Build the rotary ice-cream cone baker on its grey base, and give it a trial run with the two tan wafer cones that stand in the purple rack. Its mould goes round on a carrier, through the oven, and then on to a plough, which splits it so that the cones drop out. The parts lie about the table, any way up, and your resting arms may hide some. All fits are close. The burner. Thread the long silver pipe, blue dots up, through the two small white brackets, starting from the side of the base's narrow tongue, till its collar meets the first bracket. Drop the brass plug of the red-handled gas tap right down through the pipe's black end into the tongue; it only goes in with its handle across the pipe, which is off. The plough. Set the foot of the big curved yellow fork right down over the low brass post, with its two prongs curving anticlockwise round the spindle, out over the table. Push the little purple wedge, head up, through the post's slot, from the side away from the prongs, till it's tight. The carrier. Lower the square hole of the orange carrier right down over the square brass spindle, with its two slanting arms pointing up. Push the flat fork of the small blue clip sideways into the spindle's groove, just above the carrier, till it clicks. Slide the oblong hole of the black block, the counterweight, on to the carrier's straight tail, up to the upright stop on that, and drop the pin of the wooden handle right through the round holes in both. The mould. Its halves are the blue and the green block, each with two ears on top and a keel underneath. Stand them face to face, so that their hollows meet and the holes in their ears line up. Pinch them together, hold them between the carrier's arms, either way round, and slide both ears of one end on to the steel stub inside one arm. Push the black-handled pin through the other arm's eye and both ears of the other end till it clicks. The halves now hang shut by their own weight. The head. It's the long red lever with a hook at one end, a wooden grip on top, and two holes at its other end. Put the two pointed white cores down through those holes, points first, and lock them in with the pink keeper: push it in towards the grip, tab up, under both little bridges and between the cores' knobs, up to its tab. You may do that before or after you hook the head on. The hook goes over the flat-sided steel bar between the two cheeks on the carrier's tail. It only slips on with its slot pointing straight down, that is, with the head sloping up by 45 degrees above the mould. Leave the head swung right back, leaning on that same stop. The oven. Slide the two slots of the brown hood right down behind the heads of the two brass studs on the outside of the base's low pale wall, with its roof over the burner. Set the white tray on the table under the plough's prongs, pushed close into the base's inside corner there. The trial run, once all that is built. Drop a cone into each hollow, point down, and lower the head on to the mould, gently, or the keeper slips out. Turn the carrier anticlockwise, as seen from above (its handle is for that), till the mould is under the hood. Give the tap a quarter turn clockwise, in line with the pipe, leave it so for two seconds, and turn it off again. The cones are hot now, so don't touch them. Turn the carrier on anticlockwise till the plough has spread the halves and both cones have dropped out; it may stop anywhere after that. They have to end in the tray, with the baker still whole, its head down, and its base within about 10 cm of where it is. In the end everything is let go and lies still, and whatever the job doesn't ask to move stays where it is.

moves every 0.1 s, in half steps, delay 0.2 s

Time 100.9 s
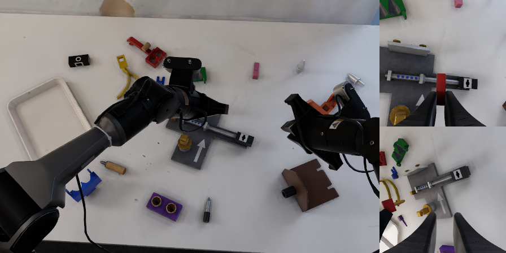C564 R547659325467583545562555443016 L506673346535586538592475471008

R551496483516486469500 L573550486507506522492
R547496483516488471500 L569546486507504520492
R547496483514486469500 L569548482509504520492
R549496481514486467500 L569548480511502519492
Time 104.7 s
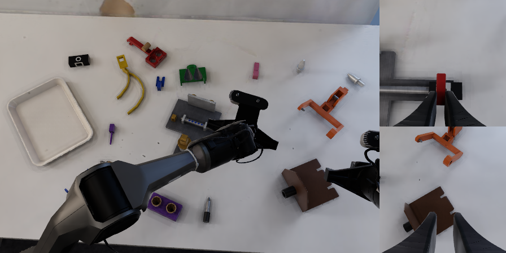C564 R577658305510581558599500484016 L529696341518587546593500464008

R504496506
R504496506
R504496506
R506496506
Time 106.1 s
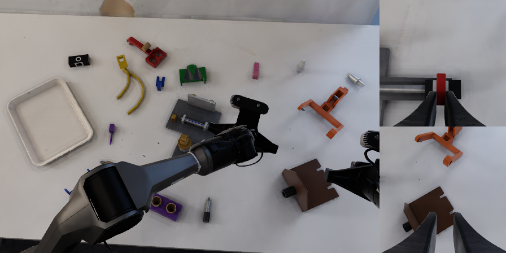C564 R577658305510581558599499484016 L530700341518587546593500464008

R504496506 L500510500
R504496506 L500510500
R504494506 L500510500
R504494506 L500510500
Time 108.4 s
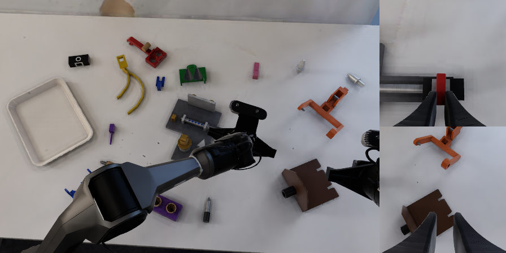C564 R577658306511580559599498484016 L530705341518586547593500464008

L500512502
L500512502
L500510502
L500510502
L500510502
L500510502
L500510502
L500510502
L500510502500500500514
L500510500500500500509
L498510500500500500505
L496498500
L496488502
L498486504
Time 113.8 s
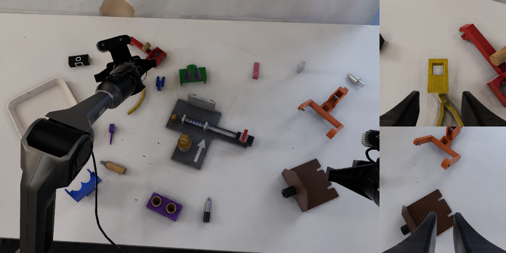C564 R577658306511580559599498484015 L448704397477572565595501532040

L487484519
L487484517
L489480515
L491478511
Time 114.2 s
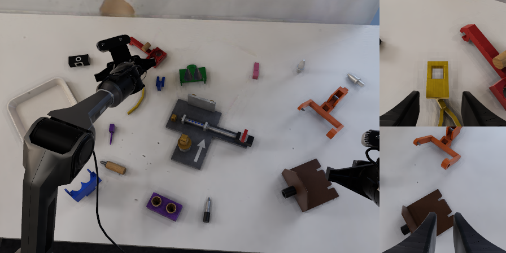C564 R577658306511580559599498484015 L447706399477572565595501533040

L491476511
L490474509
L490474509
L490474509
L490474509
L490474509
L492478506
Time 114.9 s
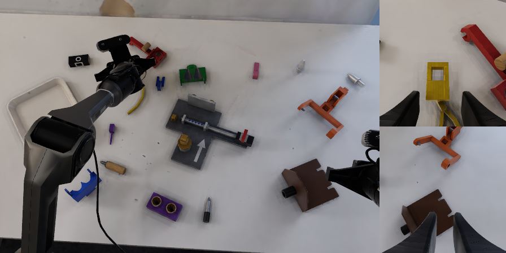C564 R577658306511580559599498484015 L447706400477572565595501532040

L494482504
L496486502
L496488500
L494490500
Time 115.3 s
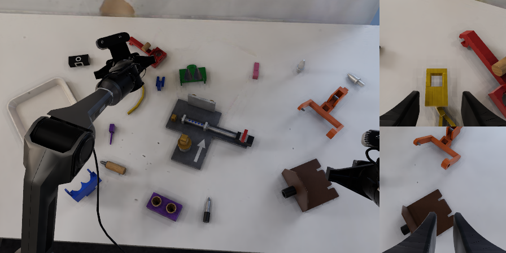C564 R577658306511580559599498484015 L447704401477571566595500532040

L494490498
L494490498
L496490498
L496490498
L496490498
L496490498
L496490498
L496490498
L491500511
L483510525502496502500
L482522533
L480536531
L483536523
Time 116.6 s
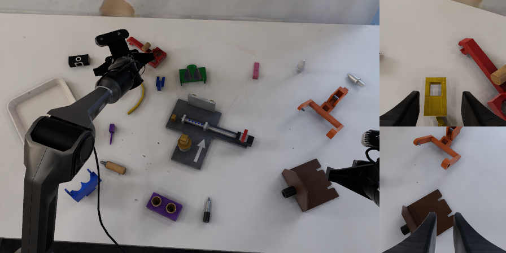C564 R577658306511580559599498484015 L446704404477570568594499533040

L489528519
L495520512
L496514508
L498512504500498498460
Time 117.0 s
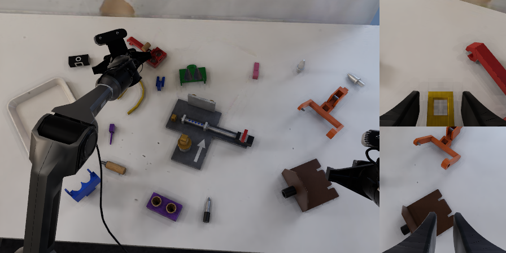C564 R577658306511580559599498484015 L443709408475570567594501533041

L500510500498498498460
L500508498498498498475
L498508498498498500476
L500508498500498500476
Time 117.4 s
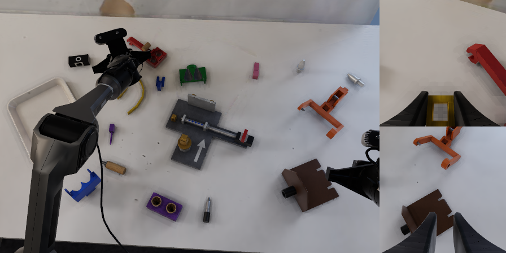C564 R577658306511580559599498484015 L443709409475570567594501533024

L500508498500498498476
L500484498
L500462496
L500454496
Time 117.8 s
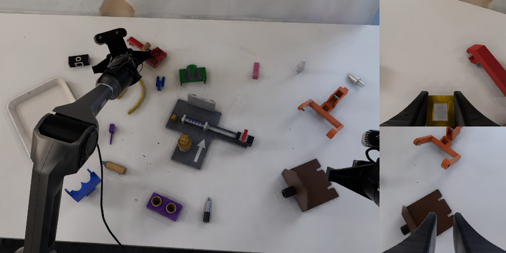C564 R577658306511580559599498484015 L443709409475570567594501534024

L500444500
L498456502
L500470502
L498482500
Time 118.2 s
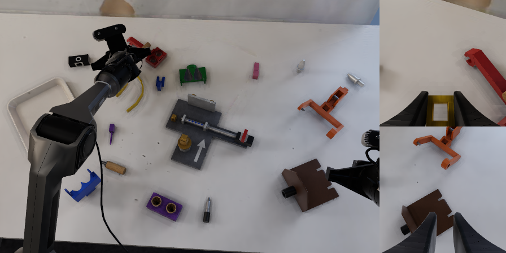C564 R577658306511580559599498484015 L443704408476570567594501533024

L498486500
L500486500
L500486500
L500486500
L500486500
L500486500
L500488500
L500492500
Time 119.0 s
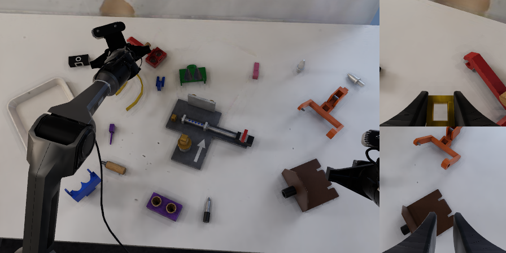C564 R577658306511580559599498484015 L443703408475570567594501534024

L500496502
hold
hold
hold
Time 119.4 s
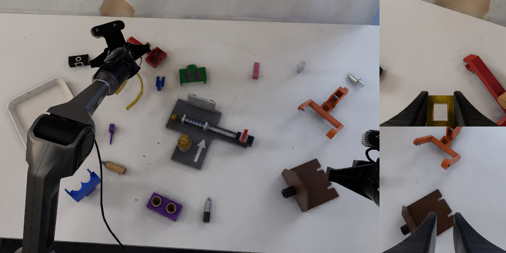C564 R577658306511580559599498484015 L443702408475570567594500534024

hold
R492504500500504508505 L505502486494498494490
R482506503499506514505 L511508471489496489490
R468512506497510528500 L519512449481492481490
R456514506496514536500 L526520431477488475490
R448516507492516542500 L534524418470488472490
R446518507490516545500 L543524414470490468490
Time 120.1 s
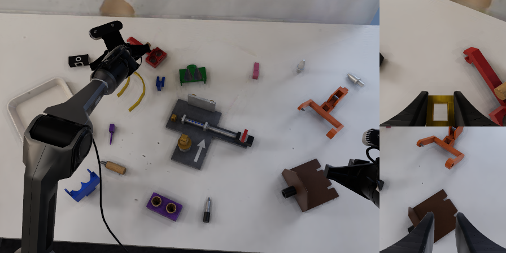C564 R574658307506580560597509479020 L444702403479577560592495539024

R460516504490510533500 L539520436479496477490
R460512502490510533500 L543516436479496477490
R456512502488512535500 L544514428477494475490
R462510502490510531500 L539512438479496479490
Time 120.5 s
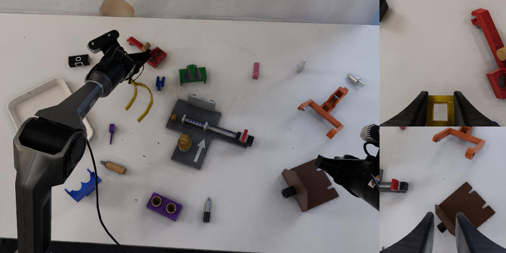C564 R568660308495582557592526471020 L449703392488586549588486546024

R460508502488512531500 L545510434479496477490
R456508502488512533500 L550508427479496473490
R460508500487510529500 L543508436481498477490
R458506500488510531500 L549506433481498475490
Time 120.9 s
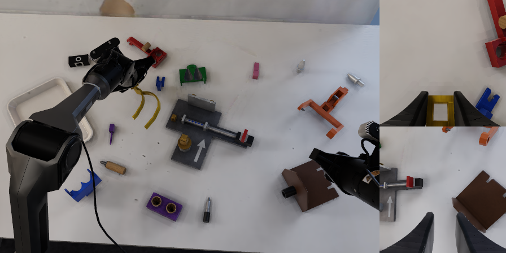C564 R562660309485582555584540463020 L455703382498592539583480552024

R456506500486510535500 L552502427479498473490
R460506500486510531500 L547502435481498477490
R458504500486510531500 L553498433481498475490
R456502500484512533500 L554494429478498471490
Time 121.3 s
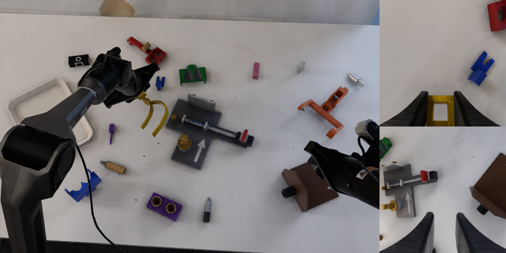C564 R556661309475582552573551455020 L462702372511595530578473556024

R460502500486510529500 L549496435481498475490
R460500500484510531500 L553490433481498473490
R456498498484510533500 L554486431480498471490
R460498498484508529500 L549488437483498475490
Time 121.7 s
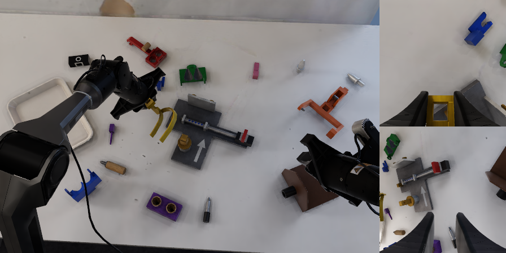C564 R551661310467580549561558447020 L469700364524595522572467561024

R460498498484510531500 L551484437483498473490
R456496498482510533500 L555480433482498471490
R460496498484508529500 L549482439485498475490
R460496498482508529500 L551476439484498471490
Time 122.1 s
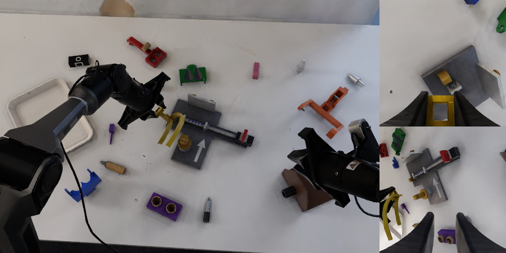C564 R546660310458577547547563439020 L477695355539591515565461566024

R458494498480510531500 L553472437482498469490
R462494498482508529500 L545476444485500473490
R460492498480508531500 L547470443484498471490
R458490498478508533500 L551464439484498469490
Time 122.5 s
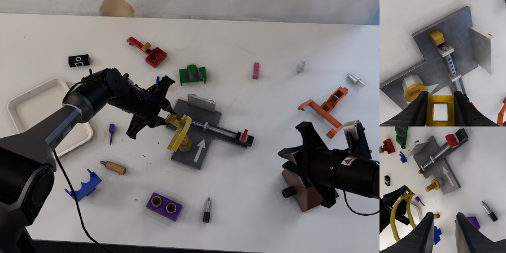C564 R541659311449574544533563430020 L484690347553584511556456570024

R462490498481506527500 L543470448485498473490
R462488498480508529500 L543464448484498471490
R460486500478510531500 L545456448484496467490
R464490498479506527500 L538464454487498473490
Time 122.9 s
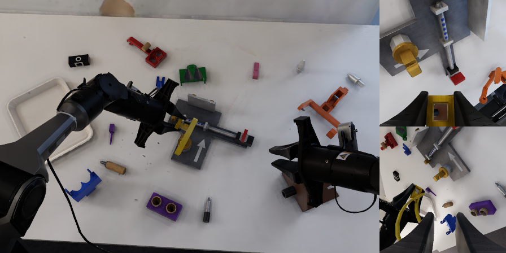C564 R536658312442570541520561423020 L491683341566575507547452574024

R462486498478506529500 L538458454488498469490
R460484498476508533500 L540450452486496465490
R466486498479506527500 L532462460489496473490
R464484500478506529500 L532454460488496469490
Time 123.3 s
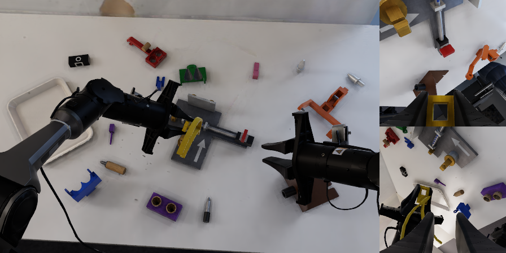C564 R531656313434565539505555417020 L496675335578563506536448578024

R462482500476508533500 L532444458488494465490
R468484498479504527500 L524458465491496472490
R466482498478506529500 L522458469491496472490
R464480500474506533500 L518456471490496470490
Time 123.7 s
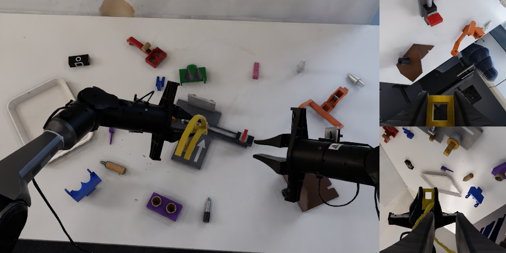C564 R527653314428559537492546412020 L501665331587549508523446581024

R460474502468508538500 L517460473491496472490
R460472502466508540500 L515466475493496476490
R460470504466508540500 L511478479495498484490
R460468504466508540500 L507486482495500488490
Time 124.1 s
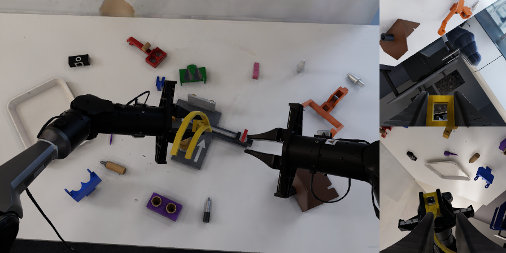C564 R523650315421551535479531407020 L503658328593536511512445583024

R472476501476504529500 L507494486496502492490
R474478501479502527500 L505500486494502494490
R476478501479502525500 L505506488494502496490
R478482499483500521500 L505506488
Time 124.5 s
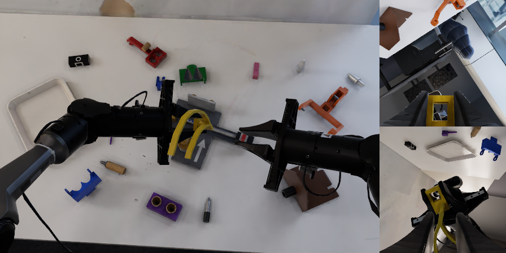C564 R519647316416542533470515406020 L503656328594532512509445583024

R478488499485500517500 L505506488
R476492499489498515500 L503508488
R478494501491498513500 L505508488
R478498503492498508500 L505506488
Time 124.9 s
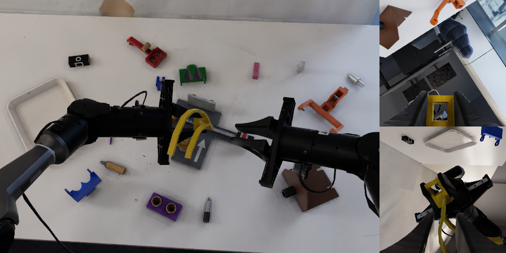C564 R516645317413538532468506406020 L503655328594532512508445583024

R480502505494498506500 L505506488
R480502505496498506500 L505508488
R486500505 L503506488
R490498503 L505506488
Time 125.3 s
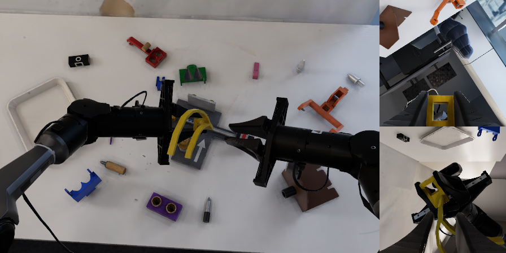C564 R514646317412536531468503405020 L503655328594532512508445583024

R494498500 L505508488
R494498500 L505508488
R494498500 L505506488
R494498500 L505506488
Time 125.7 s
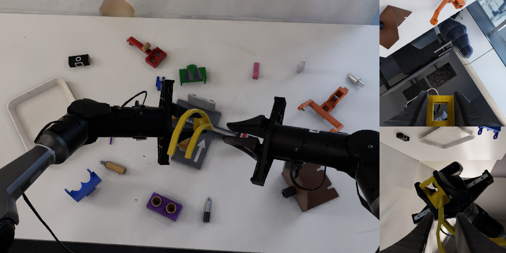C564 R513646318412536531468503405020 L503655328594532512508445583024

R494498500 L505508488
R494498500 L505508488
R496498500 L503506488
R496498498 L505508488
R498498498 L505508488
R498498496 L503506488
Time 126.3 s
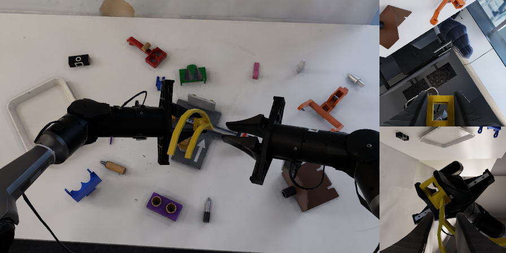C564 R513646318412535531467502405020 L503655328594532512508445583024

R498498496 L505506488
R498498496 L505508488
L503508488
L503508488
L505506488
L505506488
L503508488
L503508488
L505506488
L505506488
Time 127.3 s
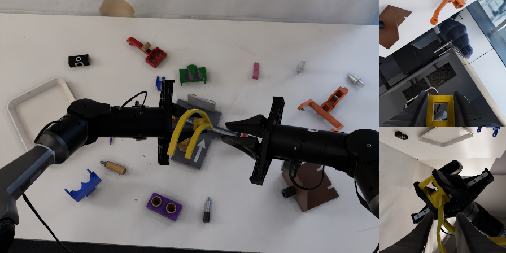C564 R512645318411535530468501405020 L503656328594532512508445583024

L503506488
L503506488
L505506488
L505506488
L505506488
L505506488
R486500509504498502500 L503506488
R473502517506498504500 L503506490
R475502519 L502504494
R479506521 L502504496
R481508519502502500500 L502504496
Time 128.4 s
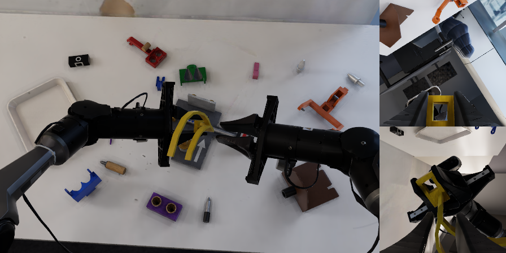C564 R509645319410532528471503404020 L503656327594532511508446584024

R483508517 L502504496
R487508515 L502504496
R487508515 L502504496
R487508515 L502504496
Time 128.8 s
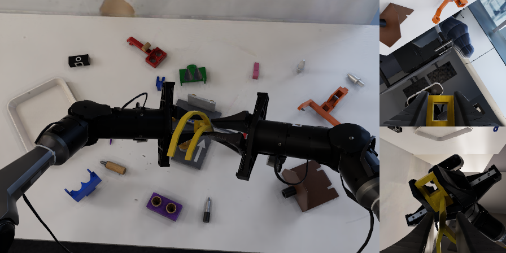C564 R505646320409532528472503404020 L504656327594531511508446584024

R491508513
R493508512
R495506512
R497506510502504498480
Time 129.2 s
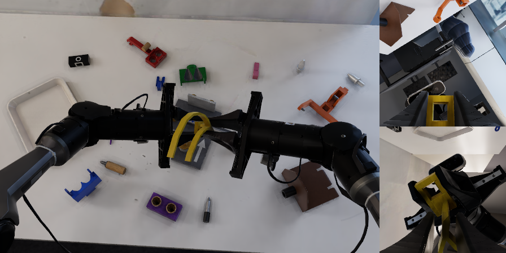C564 R503647321409532528472503404020 L504656326594531510509446584024

R500504508502504498480
R503504510502504498492
R502504508498504500493
R502504508496504500493
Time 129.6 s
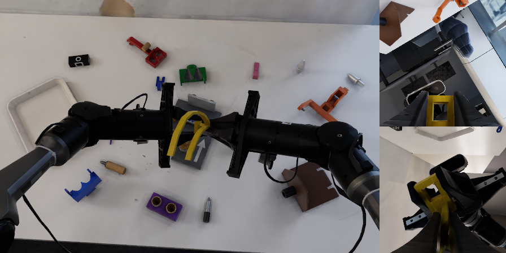C564 R502647321409532528472506404008 L504656326594531511508447585024

R502504508
R502504508
R502504508496504500493
R502504508496504500493
R502504508496504500493
R502504508496504500493
R502504506496504500493
R502504506
R502504506
R502504506496504500493
R502504506
R502504506
R502502506
R502502506 L500498500502502502514
R502502506 L500498498502502502509
R502502506 L500498500502500500506
L496498508494494500500
